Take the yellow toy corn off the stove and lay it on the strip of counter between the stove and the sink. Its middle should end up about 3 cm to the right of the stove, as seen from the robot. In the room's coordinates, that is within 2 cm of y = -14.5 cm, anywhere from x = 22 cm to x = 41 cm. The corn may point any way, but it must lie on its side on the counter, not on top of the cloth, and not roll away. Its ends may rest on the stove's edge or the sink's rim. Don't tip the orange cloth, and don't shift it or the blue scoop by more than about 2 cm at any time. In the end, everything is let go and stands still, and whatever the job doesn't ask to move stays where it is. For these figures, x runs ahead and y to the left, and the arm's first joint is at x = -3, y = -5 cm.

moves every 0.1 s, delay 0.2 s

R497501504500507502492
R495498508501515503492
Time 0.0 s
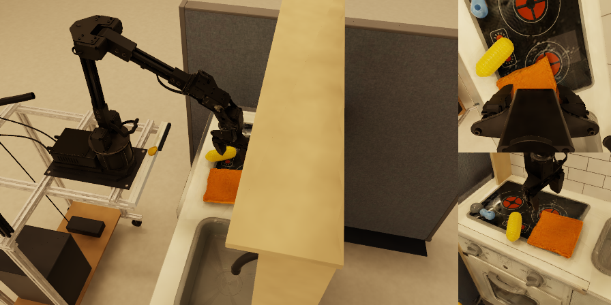C549 R503668391517598503415513551055

R491500513501517503495
R488501518501516504500
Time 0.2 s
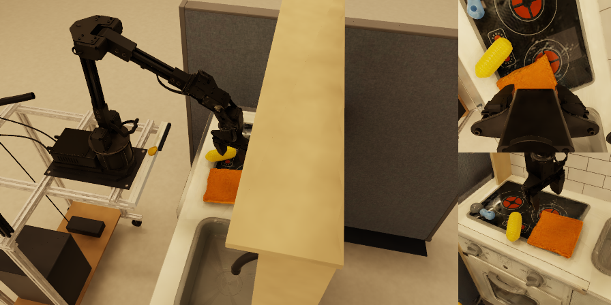C549 R503668391516599502420512559049

R487502519501515504500
R488501519501515503500
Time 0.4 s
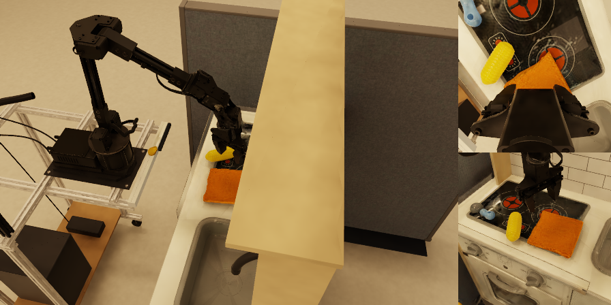C549 R500670394512599501429508569049

R488503518501515504500
R489504517501514504500
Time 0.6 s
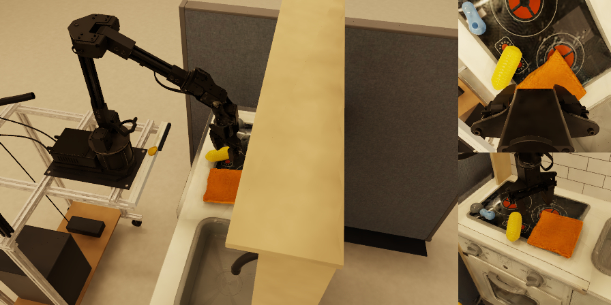C549 R497671398509600500440505580049

R493502512501508502500
R494501510501506501500
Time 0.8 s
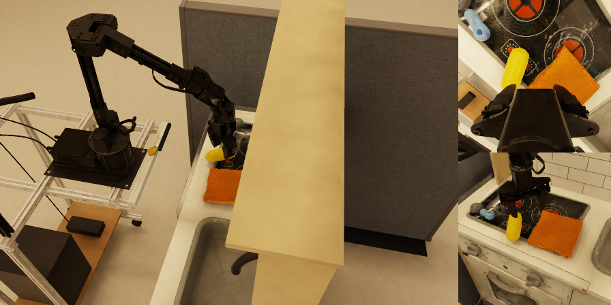C549 R495673400507600500447504585049

R495501510501508501500
R495501510501508502500
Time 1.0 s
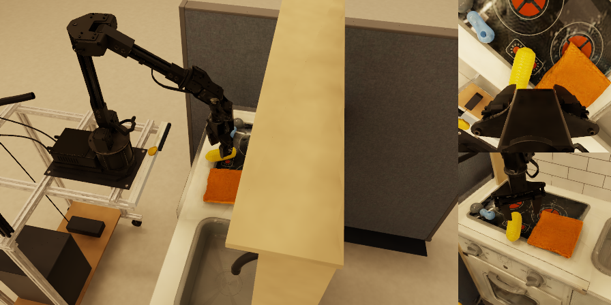C549 R494674402505600500451502587049

R496500509500507501500
R497499506500504500500
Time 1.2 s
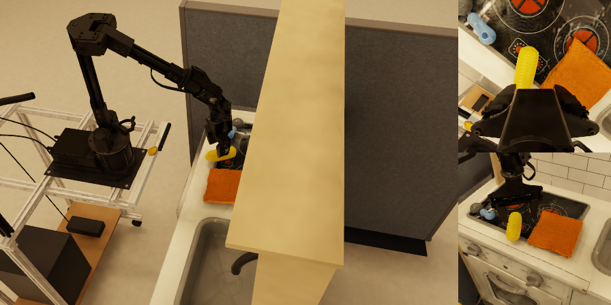C549 R493674403504600500456501590049

R497501506500505501500
R498501505501509502500
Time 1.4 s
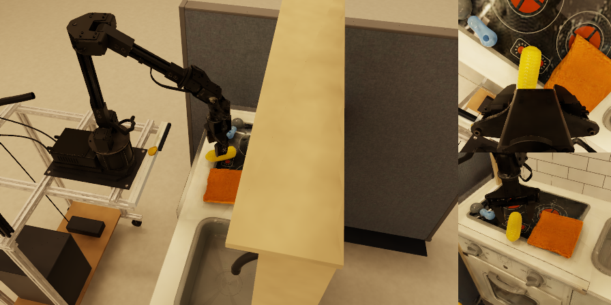C549 R492675404502600500461501592049

R497502506501509502500
R498501505501507501500
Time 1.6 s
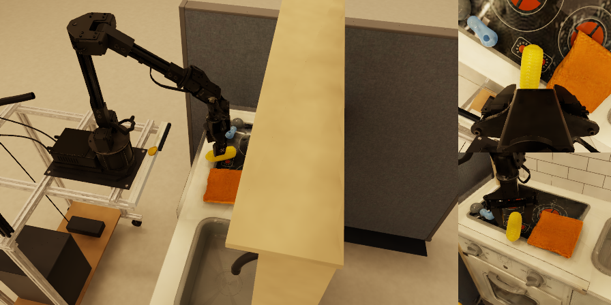C549 R491675405502600500467501594049

R499499505
R500498504
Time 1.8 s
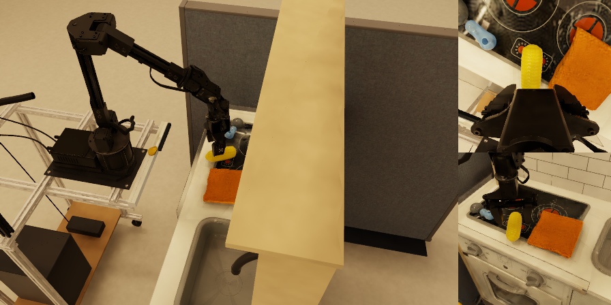C549 R491676405501600500470500595049

R501498503
R501498503
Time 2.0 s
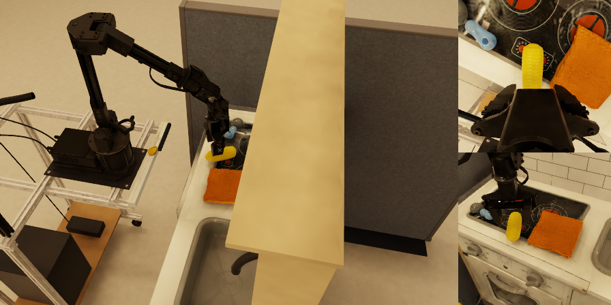C549 R491676405501600500470500596049

R501498503
R501498502
R501498501
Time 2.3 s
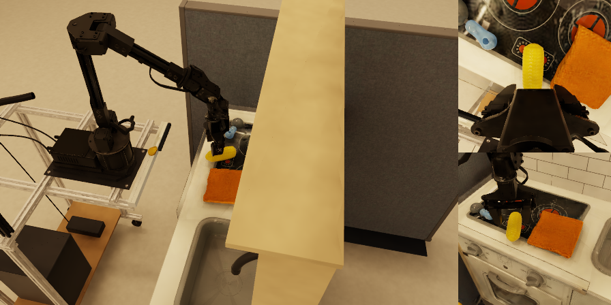C549 R491676406501600500470500596049

hold
R500507501
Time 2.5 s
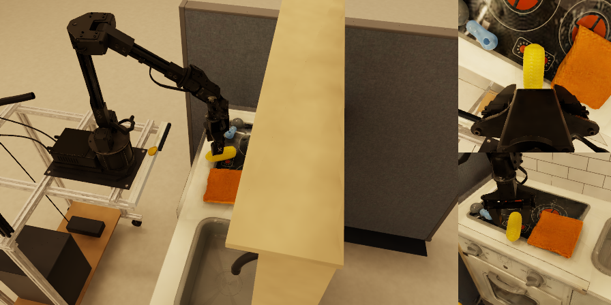C549 R491676406501600500470500596049

R500515501
R499519500
R498520500
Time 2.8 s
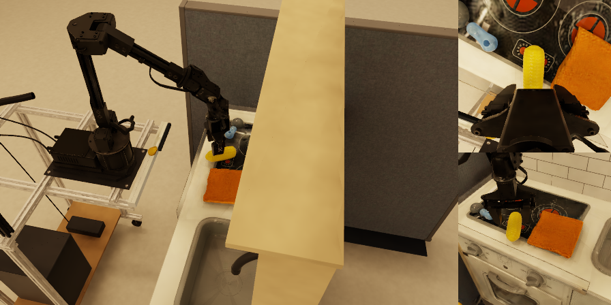C549 R491677406503600500471501596049

R498517500
R498515500
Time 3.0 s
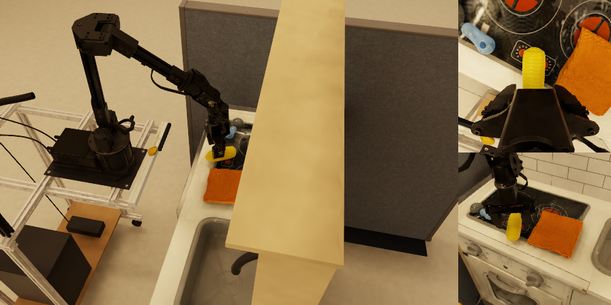C549 R491682406503600500471501596049

R498511500
R498508500
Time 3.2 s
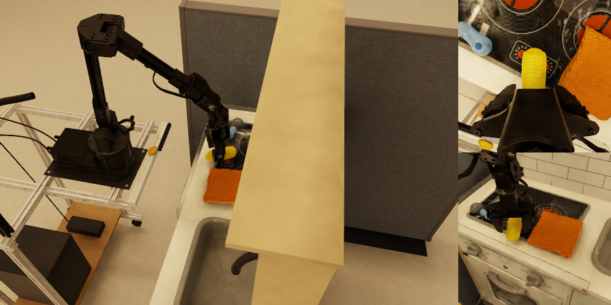C549 R491684406503600500471500596049

R498505500500499501460
R498503500500499501460
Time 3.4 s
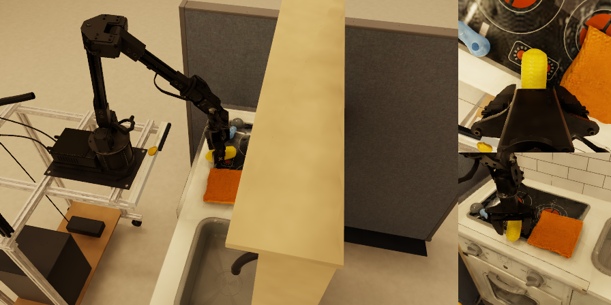C549 R491685406502600500471500596049

R498502500500500501465
R499502500500499501473
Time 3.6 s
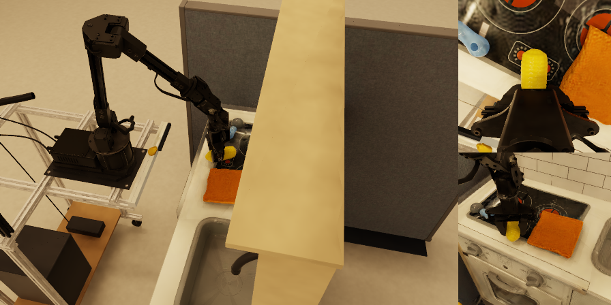C549 R491685406502600500471500596028

R499502500500499501473
R498502500500500501473
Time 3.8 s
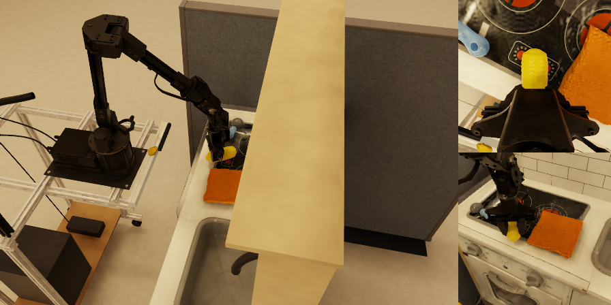C549 R491685406502600500471500596027

R499493499
R499485499
R499476494
R500469489
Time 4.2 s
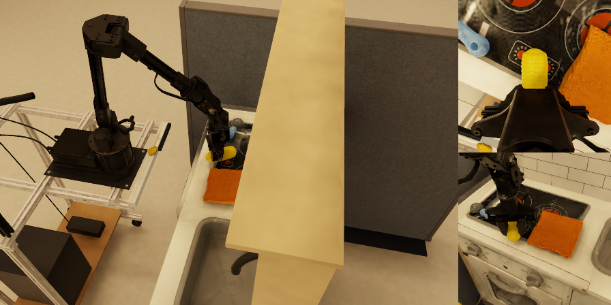C549 R490685406499600500471499596027

R502477491
R504487493499501497490
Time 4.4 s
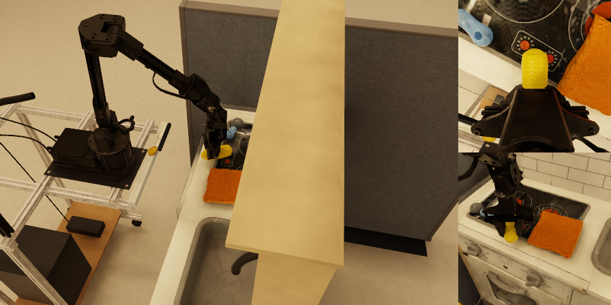C549 R488680405496600501471498596027

R503494497
R503495498
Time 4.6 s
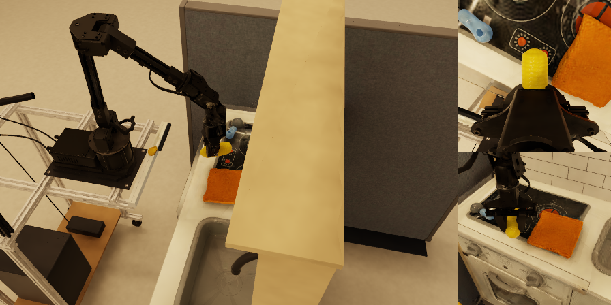C549 R488679404497600501471498596027

R503495498
R504494497
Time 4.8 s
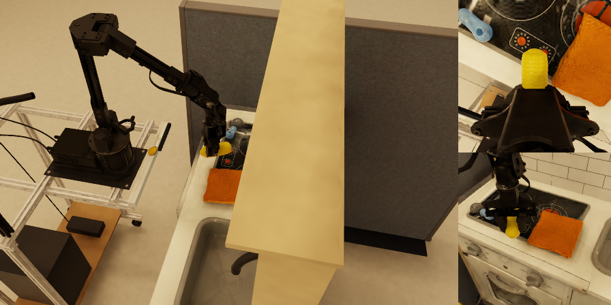C549 R488678404498600501471498596027

R503496498
R501498499
R500499499
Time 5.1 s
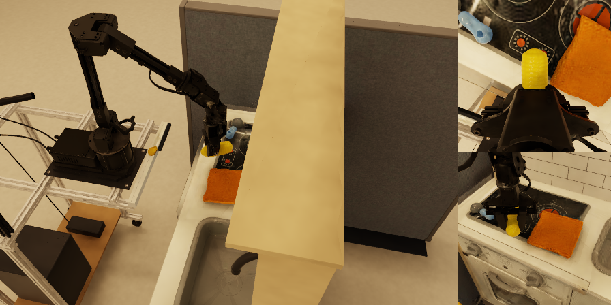C549 R489678404498600501472499596027

hold
hold
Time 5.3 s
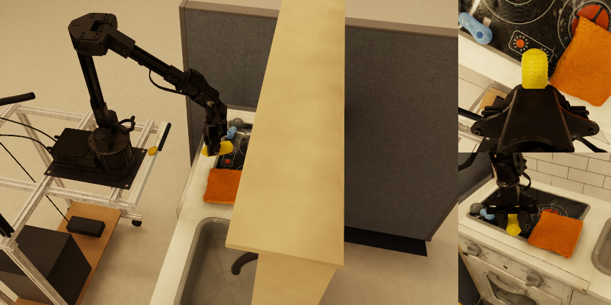C549 R489677403498600501471499596027

hold
R498498488503504500490
R495496476505509500490
R493495465506512500490
R492496463506512501490
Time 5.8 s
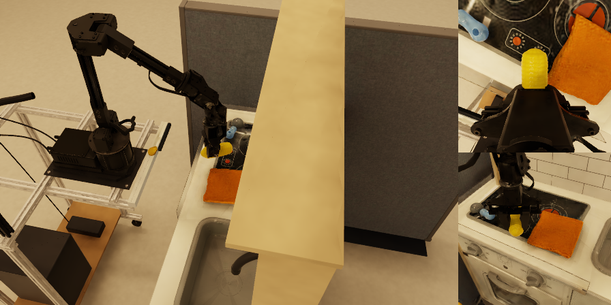C549 R488677400498600503475497597027

R492497464505511501490
R493498464505511500490
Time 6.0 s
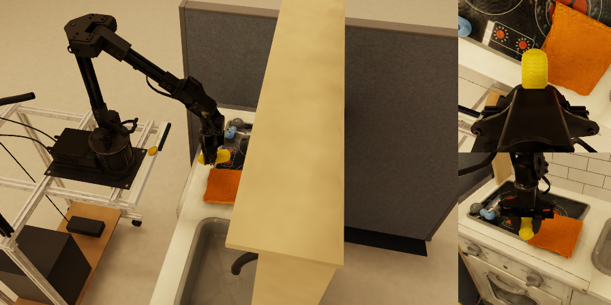C549 R486676393497600507481493598027

R492500463506511501490
R492500464506510501490
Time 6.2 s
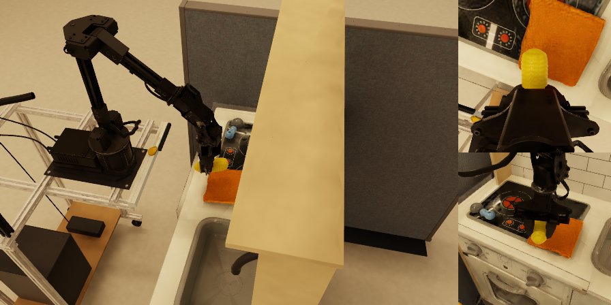C549 R485674384499599510488490599027

R492508465506511501490
R492513468505511501490
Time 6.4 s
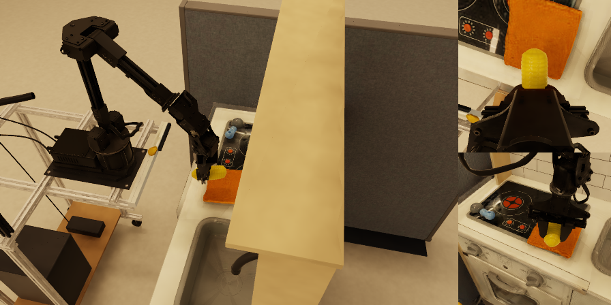C549 R484673379499599512492488599027

R493514473505509501490
R496511482504506501490
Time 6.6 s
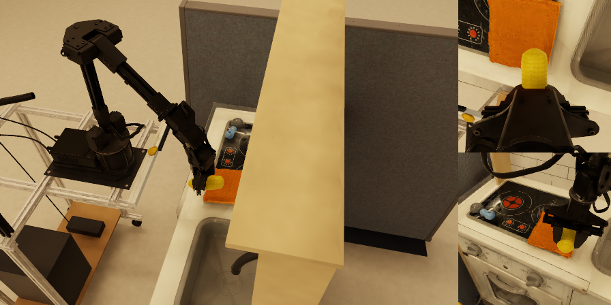C549 R482675373500599515499485599027

R498514491503504500490
R500517497
